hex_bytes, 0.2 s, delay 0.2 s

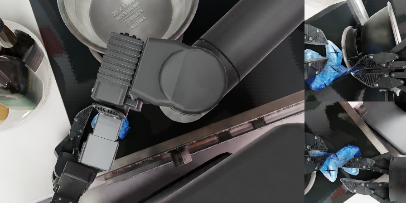R -54 712 163, -1 100 9, -95 -4 30, 9. L -112 773 141, 24 37 90, 91 23 -34, 29. Camera 797, 0 98 21, 100 0 0

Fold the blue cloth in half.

8098C88478418217C5FB680E7DF7BC800800800BD0
